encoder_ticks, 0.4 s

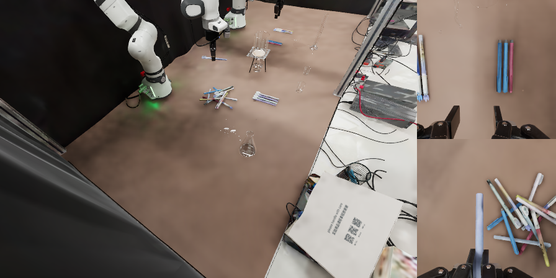R joints 29 -27 11 -158 7 133 0, 280 -293 216, 0 0 -100, 56 -83 0, 10. L joints -3 -20 -9 -158 -3 138 -10, 370 458 181, 0 0 -100, 2 -100 0, 43. Camera 886 -1148 840, -38 45 -81, 82 56 -8
2378,1739,2178,247,2122,3558,2044,10,2009,1820,1947,249,2008,3623,1938,43

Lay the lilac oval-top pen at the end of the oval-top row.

2296,1900,2184,330,2071,3660,2091,0,2009,1820,1947,249,2008,3623,1938,44
